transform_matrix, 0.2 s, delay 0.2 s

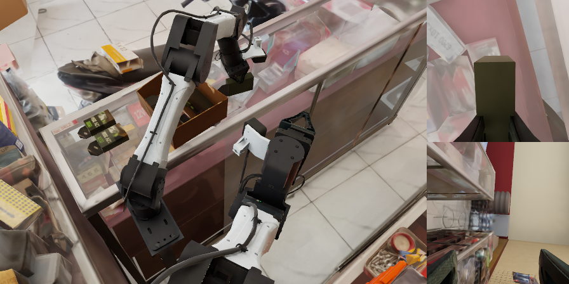R 334 62 392, 83 52 -18, 16 10 98, 63. L 458 439 150, 27 -7 -96, -22 -98 1, 21. Camera -33 -198 957, 29 48 -83, 85 -52 0
right matrix: -0.534 0.156 0.831 0.334 0.846 0.099 0.525 0.062 0.000 0.983 -0.185 0.392; gripper: 0.063
left matrix: 0.939 -0.215 0.269 0.458 -0.203 -0.976 -0.072 0.439 0.278 0.013 -0.961 0.150; gripper: 0.021

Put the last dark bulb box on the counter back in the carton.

right gripper: 0.065
left matrix: 0.941 -0.206 0.270 0.453 -0.195 -0.979 -0.066 0.443 0.278 0.009 -0.961 0.199; gripper: 0.016
